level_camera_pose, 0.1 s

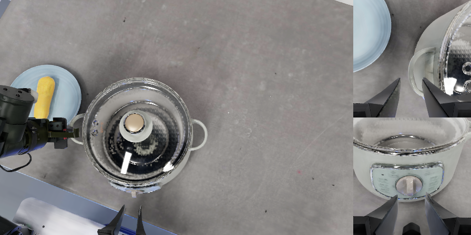R -98 701 -22, 13 46 88, 99 -1 -14, 31. L -246 663 147, 26 91 32, 97 -25 -6, 27. Camera 806, 0 97 26, 100 0 0
R475675245513546588599499486031 L439666287526591532597475494027

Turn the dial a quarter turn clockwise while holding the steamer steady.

R475676247512546588599499487030 L439669288526591532596475494026
